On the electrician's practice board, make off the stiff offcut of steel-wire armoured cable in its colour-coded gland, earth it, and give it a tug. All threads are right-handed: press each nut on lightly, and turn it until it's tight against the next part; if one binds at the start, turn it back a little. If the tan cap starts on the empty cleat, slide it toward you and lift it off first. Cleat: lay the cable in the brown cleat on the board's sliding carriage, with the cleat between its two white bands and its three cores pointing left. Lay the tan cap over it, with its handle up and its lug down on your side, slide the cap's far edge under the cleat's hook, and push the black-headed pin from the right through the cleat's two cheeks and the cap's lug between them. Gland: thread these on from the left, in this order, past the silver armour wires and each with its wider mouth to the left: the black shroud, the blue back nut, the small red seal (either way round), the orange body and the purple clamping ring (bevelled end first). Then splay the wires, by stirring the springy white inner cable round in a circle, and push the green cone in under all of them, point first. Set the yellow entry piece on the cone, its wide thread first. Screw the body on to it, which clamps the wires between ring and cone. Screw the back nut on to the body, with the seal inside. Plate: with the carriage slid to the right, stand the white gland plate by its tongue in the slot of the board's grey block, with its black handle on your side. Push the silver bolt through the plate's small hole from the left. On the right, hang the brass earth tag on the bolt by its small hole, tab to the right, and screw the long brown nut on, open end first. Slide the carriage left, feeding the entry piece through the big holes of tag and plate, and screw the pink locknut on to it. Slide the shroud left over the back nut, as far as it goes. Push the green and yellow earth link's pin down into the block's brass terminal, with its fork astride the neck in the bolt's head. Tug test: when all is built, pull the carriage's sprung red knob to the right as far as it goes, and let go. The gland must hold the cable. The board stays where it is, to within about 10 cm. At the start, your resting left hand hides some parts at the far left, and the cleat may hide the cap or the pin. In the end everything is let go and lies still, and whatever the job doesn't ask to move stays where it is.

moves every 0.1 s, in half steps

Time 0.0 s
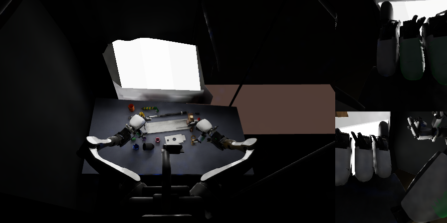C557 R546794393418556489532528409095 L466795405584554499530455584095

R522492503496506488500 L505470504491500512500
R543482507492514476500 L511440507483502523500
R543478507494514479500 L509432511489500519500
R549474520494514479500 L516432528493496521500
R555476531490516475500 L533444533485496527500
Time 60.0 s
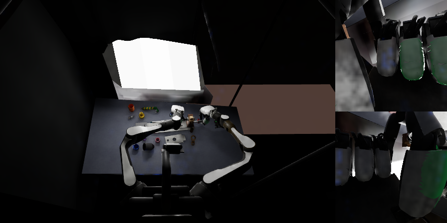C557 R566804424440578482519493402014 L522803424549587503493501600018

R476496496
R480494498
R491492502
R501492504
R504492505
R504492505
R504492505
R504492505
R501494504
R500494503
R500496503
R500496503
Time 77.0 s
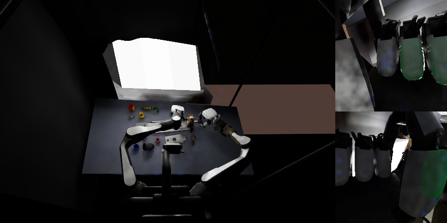C557 R564805423428570497525522406014 L522803424549587503493501600018

R507486502
R505488504
R505490504
R503494500
hold
hold
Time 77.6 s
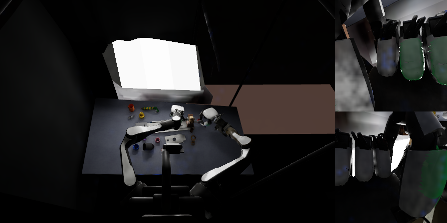C557 R565803423428569498524523406014 L522803424549587503493501600018

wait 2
R500500500
R500498500
R498498501
R496498501
R496500501
R494500499
R494500499
R495498496
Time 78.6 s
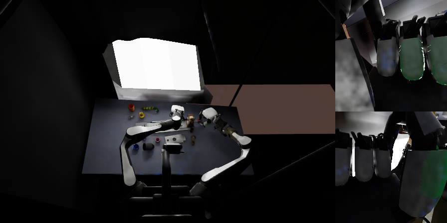C557 R564803423427569498525523406014 L522803424549587503493501600018

R494498499
R494500502
R493500501
R490500500
R492500499
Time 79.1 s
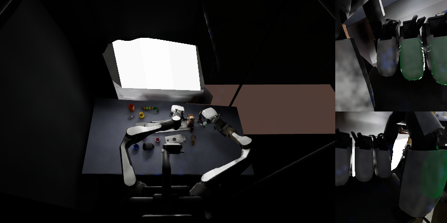C557 R563803423428569498524523406014 L522803424549587503493501600018

R494498499
R496498501
R496500501
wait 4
R493500501
R490502500
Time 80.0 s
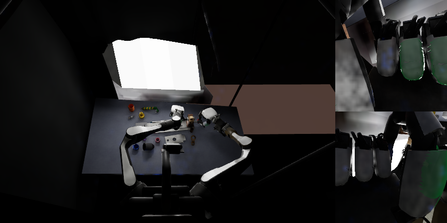C557 R563803423428570498524523406014 L522803424549587503493501600018

R489500499
R486498498
R483498498
R482498499
R479500499
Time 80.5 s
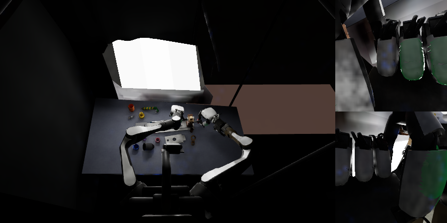C557 R563803423429571499524522406014 L522803424548587503493501600018

R476500498
R474500495499498506490
R471502495498498507490
R469500493498498507490 L504500499
R468498492499496506490 L504500499
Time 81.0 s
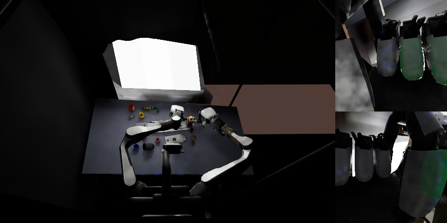C557 R562803423430572500523522405014 L521803424548588503492501600018

R465498491501496507490 L504500499
R461498492499496508490 L504498499
R467498493499496508490 L504498499
R464500493499496508490 L504498499
R464498493499496508490 L504498499
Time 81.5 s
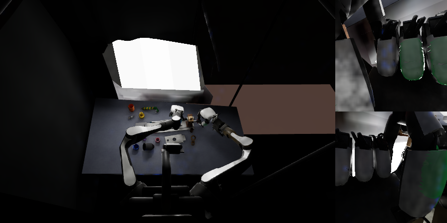C557 R561803423431572500523522405014 L521803425548588503492501600018

R464498493499496508490 L504498499
R465498491499496508490 L504500499
R465498491499496508490 L504500499
R465498491497494510490 L504498499
R465498491497494510490 L504500499
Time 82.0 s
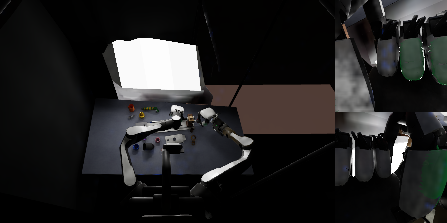C557 R561803423431572500523521405014 L521803425548588503492501600018

R465498491500494510490 L504500499
R467498493500496510490 L504500499
R468498492499496508490 L504498499
R468498492499496508490 L504500499
R468498492499494508490 L504500499
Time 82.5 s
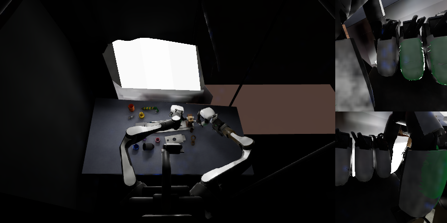C557 R561803423431572500523522405014 L521803425548588503492501600018

R468498492499494508490 L504498499
R468498492499496508490 L504498499
R468498492499496508490 L504500499
R471498492499496508490 L504500499
R471498492499496508490 L507500499
R471498492499496508490 L507498499
R471498492499496508490 L507498499
R471498492499494508490 L507500499
R471498492499496508490 L507498499
R472498494499496508490 L507498499
